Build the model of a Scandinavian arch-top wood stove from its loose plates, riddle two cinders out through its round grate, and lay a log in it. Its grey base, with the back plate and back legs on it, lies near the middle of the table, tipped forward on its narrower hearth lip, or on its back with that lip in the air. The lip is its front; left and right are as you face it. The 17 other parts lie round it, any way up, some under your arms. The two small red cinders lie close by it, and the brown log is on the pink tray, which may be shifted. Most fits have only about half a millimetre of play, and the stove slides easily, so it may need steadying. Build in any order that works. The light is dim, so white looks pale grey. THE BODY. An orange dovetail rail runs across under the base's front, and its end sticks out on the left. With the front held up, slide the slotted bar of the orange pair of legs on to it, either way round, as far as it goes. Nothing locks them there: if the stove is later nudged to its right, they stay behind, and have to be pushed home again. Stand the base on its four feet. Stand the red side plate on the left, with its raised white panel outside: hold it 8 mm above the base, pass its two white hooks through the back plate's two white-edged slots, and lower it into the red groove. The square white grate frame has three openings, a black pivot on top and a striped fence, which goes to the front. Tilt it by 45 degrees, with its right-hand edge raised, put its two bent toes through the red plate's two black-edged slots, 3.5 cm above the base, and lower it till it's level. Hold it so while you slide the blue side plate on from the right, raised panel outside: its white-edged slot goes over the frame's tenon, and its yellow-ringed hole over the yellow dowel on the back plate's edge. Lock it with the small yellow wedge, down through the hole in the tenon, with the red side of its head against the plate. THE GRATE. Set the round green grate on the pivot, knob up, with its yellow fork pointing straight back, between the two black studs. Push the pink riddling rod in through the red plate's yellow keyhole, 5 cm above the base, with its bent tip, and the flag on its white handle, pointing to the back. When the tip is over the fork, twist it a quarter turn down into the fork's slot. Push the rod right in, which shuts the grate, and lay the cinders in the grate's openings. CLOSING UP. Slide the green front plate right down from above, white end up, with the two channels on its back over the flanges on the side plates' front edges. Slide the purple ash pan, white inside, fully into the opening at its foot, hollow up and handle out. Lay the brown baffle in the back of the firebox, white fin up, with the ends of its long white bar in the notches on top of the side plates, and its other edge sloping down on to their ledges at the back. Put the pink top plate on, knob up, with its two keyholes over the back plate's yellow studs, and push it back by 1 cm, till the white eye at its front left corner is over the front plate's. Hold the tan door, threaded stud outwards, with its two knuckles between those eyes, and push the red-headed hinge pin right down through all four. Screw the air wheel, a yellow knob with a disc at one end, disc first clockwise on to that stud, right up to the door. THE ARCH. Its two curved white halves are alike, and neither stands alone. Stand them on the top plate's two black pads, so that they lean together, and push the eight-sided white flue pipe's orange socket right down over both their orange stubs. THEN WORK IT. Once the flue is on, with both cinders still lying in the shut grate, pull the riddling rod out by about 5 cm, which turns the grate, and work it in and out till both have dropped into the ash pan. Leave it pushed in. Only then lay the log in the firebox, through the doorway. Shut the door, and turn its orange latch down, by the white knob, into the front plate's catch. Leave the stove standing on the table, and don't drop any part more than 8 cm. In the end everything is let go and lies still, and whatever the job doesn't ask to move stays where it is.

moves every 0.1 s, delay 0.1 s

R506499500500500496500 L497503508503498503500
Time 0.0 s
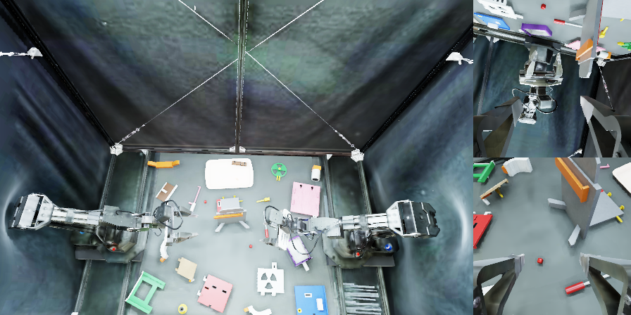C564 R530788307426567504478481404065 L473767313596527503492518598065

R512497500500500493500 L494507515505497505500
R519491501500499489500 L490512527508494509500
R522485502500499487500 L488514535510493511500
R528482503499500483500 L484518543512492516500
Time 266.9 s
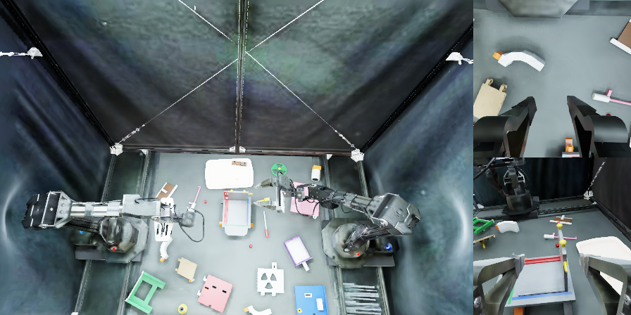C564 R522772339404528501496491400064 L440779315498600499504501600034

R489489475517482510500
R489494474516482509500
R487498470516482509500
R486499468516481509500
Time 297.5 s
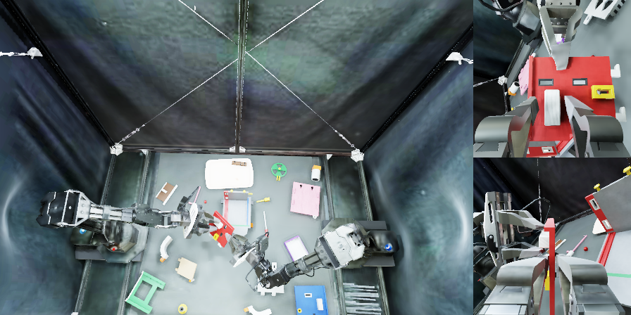C564 R496777307433505574440438450006 L491780311590543507465581453029

L500498498
hold
L501498499
L500498499
L500498499
L500497498
L500498498
L500498499
L500498499
L500498498
L500498499
L500498499
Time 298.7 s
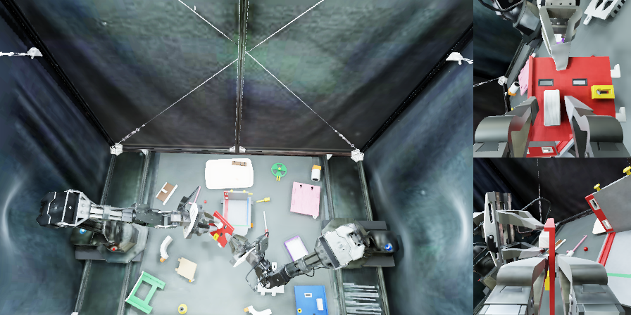C564 R496777307433505574440438450006 L491780311590543507465581452029

L500498499
L500498498
L500498499
L500498499
hold
L500498498
L500498498
L500498499
L500498500
L500498500
L500498499
L500498499
L500498499
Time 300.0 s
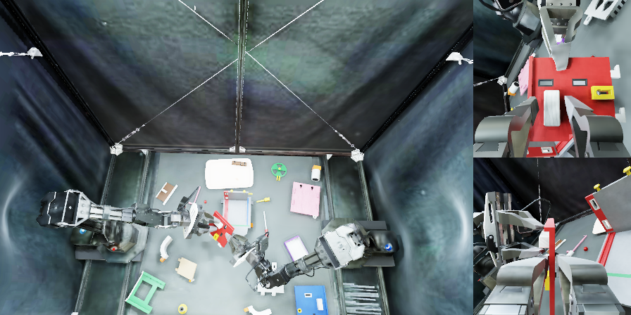C564 R496777307433505574440438450006 L491780311590543507465580452029

L500498500
L500498500
L500497499
L500496499500500501500
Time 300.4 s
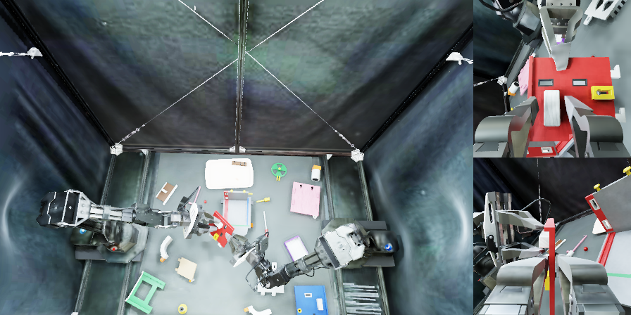C564 R496777307433505574440438450006 L491780311590543507465580452029

L500495499
L501495498
L503495500
L503495499
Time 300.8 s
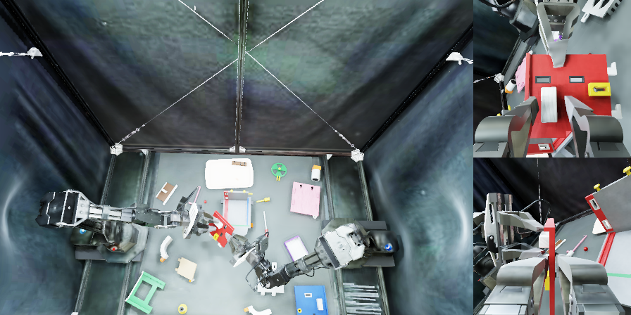C564 R496777307433505574440438450006 L490781312589545507463579452029

L503495499
L503495499
L503495499
L503495499
L503496499
L503495499
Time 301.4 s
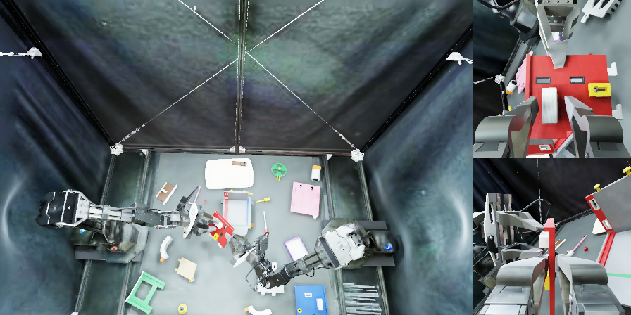C564 R496777307433505574440438450006 L490781311589545507463580452029

L503495499
L503496499
L503495499
L502496499
L503496499
L503496499
L503495499
L503495499
L502496499
L503496499
L503496499
L503495499
L502496499
L503496499
L503496499
L503495499
L503495499
L502496499500500498471
L503495499500500498471
L502497499500500499483
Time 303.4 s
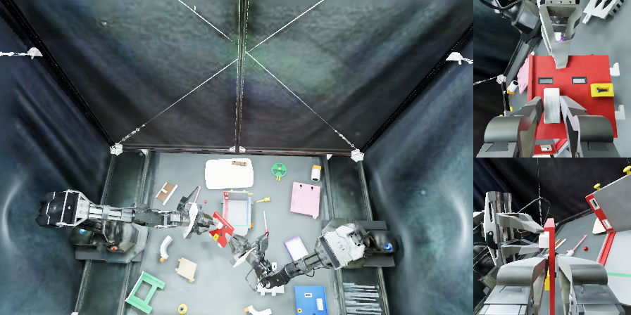C564 R496777307433505574440438450006 L490780312589544507464580452018

L502497499500500499483
L502498499500500499483
L502497498
L502498499
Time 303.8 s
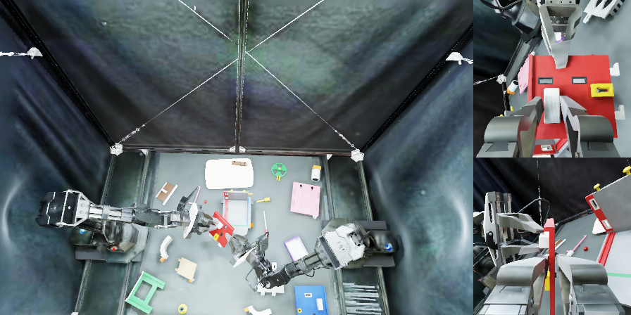C564 R496777307433505574440438450006 L490780312589544507464580452018

L502498498
L501497499
L501498499
L501498499
L501498499
L501498498
L501498499
L501498499
L501498499
L501498499
L501498499
R500500500500500500518 L501497499
R500500500500500500518 L501498499
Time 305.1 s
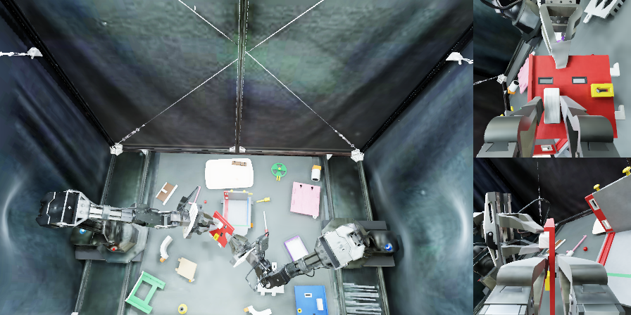C564 R496777307433505574440438450007 L490780312590544508465580452018

R500500499500500500513 L501498499
L501498499
L501499499
L501499499
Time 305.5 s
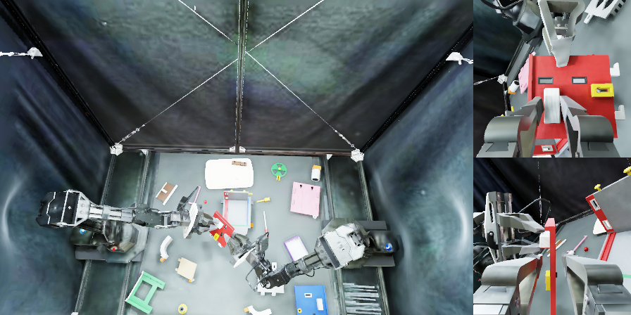C564 R496777307433505574440438450022 L491780312590544507465580452018

L501498499
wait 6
L501499499
L501498499
L501498499
hold
hold
hold
L501498500
R503500496
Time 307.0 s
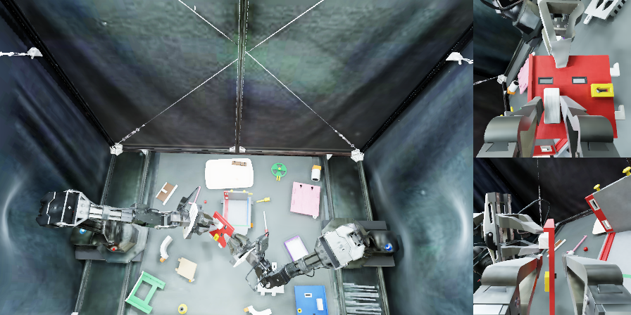C564 R496777307433505574440438450022 L491780311590544507465580452018

R507499492
R513499485 L500499501504503500490
R518498478 L500500502507505500490
R522498477499495498500 L500501503512507500490
R524499478498491496500 L500501507515507500490
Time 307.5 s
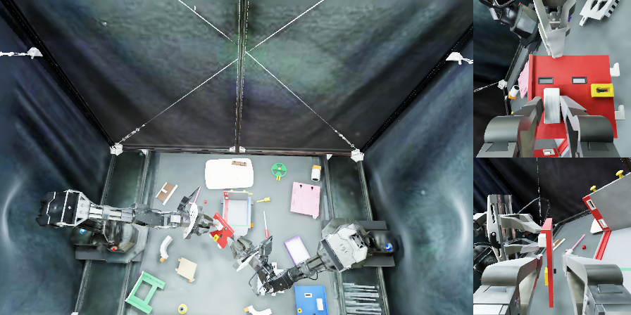C564 R501777301433505574440438450022 L490780310590543505462583460018

R523499483496485493500 L501501508519510500490
R522501487495480490500 L500504508521511501490
R522502488494477489500 L500504508523512501490
R523503489494476489500 L500503508524513500490
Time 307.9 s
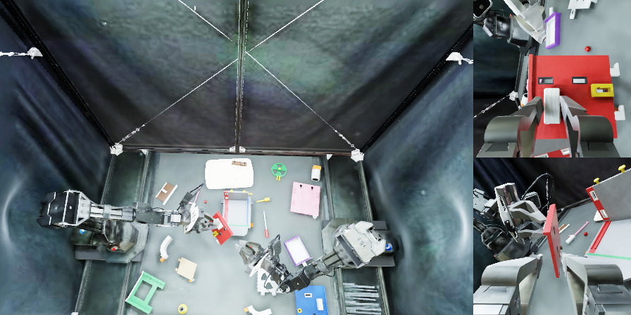C564 R507776296422514561445439443022 L490782312590543503458589484018

R525504490493476489500 L500503508524513500490
R526506490493476489500 L500503509524512501490
R528506490493476489500 L500503508524513501490
R530507489494477489500 L501503508523513501490
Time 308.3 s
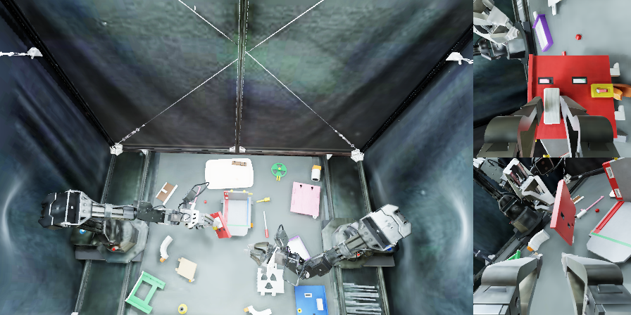C564 R515775291410528533457438434022 L490783314590543500457589518018

R532507489495477488500 L501502509523512500490
R534508487496476488500 L501502509524513500490
R536509487498476487500 L501502508523513500490
R537510487500476486500 L501502509524512500490
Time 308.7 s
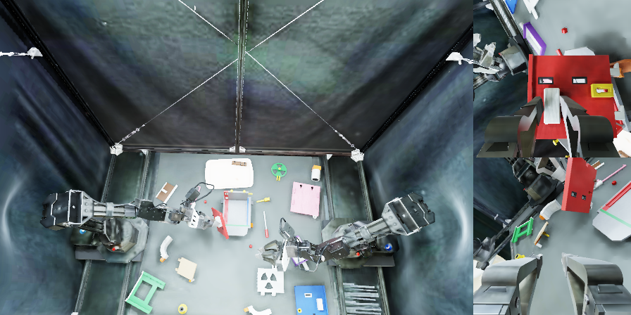C564 R525774286408540503470437429022 L490784316590544498463578550018

R538511487503476485500 L500502508524512500490
R538511487506477484500 L500502508523512500490
R537512488508478484500 L501502509523512500490
R536511488510479484500 L501502509523512501490
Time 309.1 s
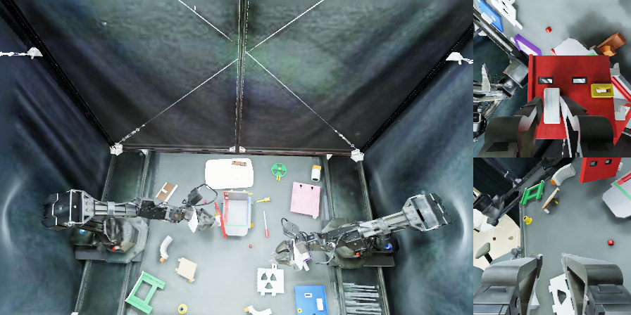C564 R539774280420555477485443419022 L490785319589546496475556579018

R532508489511480484500 L501502509523513501490
R528506490512480484500 L500503509523513501490
R525504492512481484500 L500502509523512500490
R524503492512482484500 L501501509523512500490
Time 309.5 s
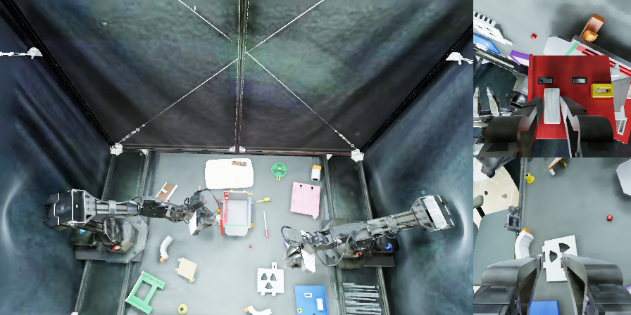C564 R550776275438571467497457410022 L490786321587549494490529595018

R523503492513482484500 L501502508519510500490
R522504491513482484500 L501501507516508500490
R521505490514482484500 L501501507513506500490
R520505490514482484500 L501500507511505500490
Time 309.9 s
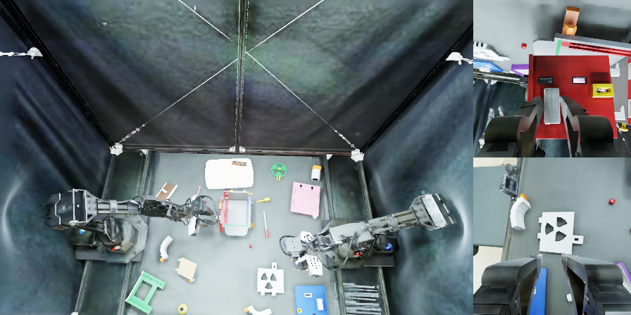C564 R557776273455584469509469405022 L490786322586550494501510600018

R520505490515482484500 L500500507507503500490
R519505491515482483500 L500501507506502500490
R519505491516483484500 L500500506503500500490
R518504492516483484500 L501499505
